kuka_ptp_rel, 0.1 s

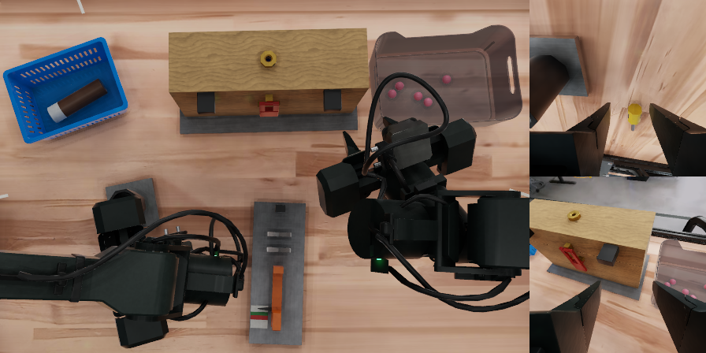R joints -2 86 56 -31 43 59, 129 -126 159, 71 32 -63, 34 -93 -9, 50. L joints -7 110 73 -71 3 -19, -41 201 44, -1 33 -94, -98 -21 -6, 38. Camera 2 1 858, 11 0 -99, 0 -100 0

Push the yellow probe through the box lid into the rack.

L: PTP_REL {A1 -0.50, A2 -0.89, A3 -1.30, A4 0.27, A5 0.21, A6 -1.03}
L: GRIP(37.6)
